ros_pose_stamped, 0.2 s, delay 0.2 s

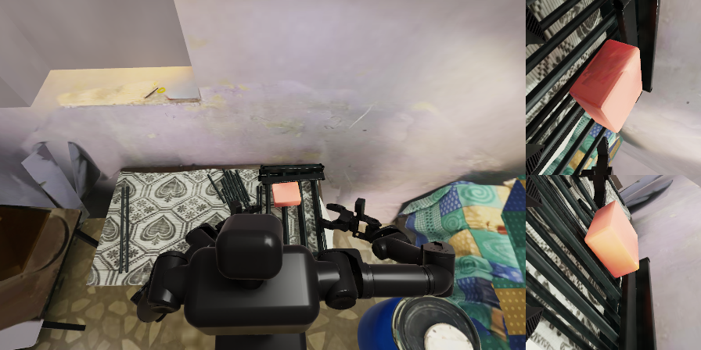R 354 -277 93, 49 82 -28, 73 -57 -37, 94. L 354 -63 92, 47 -84 -28, -76 -54 36, 94. Camera -145 -37 1249, 51 0 -86, -2 -100 -2
right_pose: {position: {x: 0.3544, y: -0.2770, z: 0.0934}, orientation: {x: -0.761, y: -0.249, z: -0.452, w: 0.394}}
right_gripper: {position: 0.0944}
left_pose: {position: {x: 0.3537, y: -0.0628, z: 0.0919}, orientation: {x: 0.755, y: -0.265, z: 0.449, w: 0.397}}
left_gripper: {position: 0.0944}

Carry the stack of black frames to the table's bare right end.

right_pose: {position: {x: 0.3462, y: -0.2512, z: 0.0972}, orientation: {x: -0.751, y: -0.259, z: -0.448, w: 0.409}}
left_pose: {position: {x: 0.3458, y: -0.0585, z: 0.0967}, orientation: {x: 0.750, y: -0.268, z: 0.444, w: 0.411}}
